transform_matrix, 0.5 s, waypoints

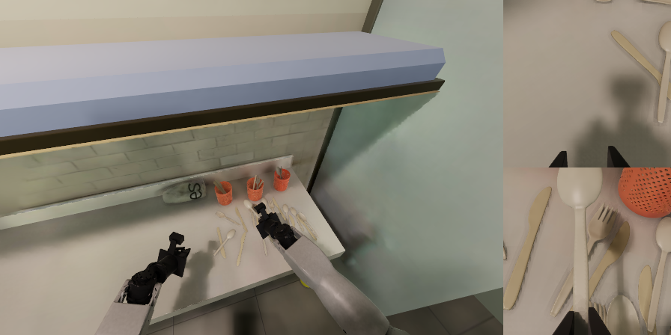R 578 15 105, 69 36 -63, 55 -82 13, 8. L 429 316 136, 72 -21 -67, -31 -95 -4, 22. Base. Camera 157 61 849, 72 0 -70, 0 -100 0
right matrix: 0.474 0.553 0.685 0.578 0.439 -0.823 0.361 0.015 0.763 0.130 -0.633 0.105; gripper: 0.008
left matrix: 0.622 -0.314 0.717 0.429 -0.238 -0.949 -0.208 0.316 0.746 -0.042 -0.665 0.136; gripper: 0.022
base: 0.000 0.000 0.000

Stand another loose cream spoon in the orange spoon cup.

right matrix: 0.053 0.678 0.734 0.630 0.759 -0.505 0.411 -0.019 0.649 0.535 -0.541 0.174; gripper: 0.002
left matrix: 0.582 -0.439 0.684 0.451 -0.363 -0.894 -0.264 0.247 0.727 -0.095 -0.680 0.093; gripper: 0.023
base: 0.000 0.000 -0.001
